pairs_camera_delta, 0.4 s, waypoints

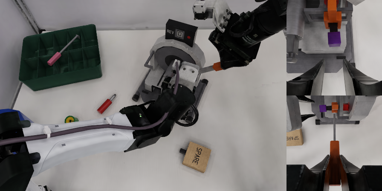R 198 -82 517, -35 22 91, 44 -82 37, 16. L 109 4 640, 42 -48 77, 89 36 -26, 29. Camera 703, -5 -50 -86

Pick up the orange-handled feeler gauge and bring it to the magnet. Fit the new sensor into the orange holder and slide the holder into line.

R: position x=-11 y=-16 z=+3 rotation rx=+2.9 ry=+0.6 rz=+0.3 grip=-16 | L: position x=-2 y=-14 z=-18 rotation rx=+6.1 ry=+2.5 rz=-2.5 grip=-1
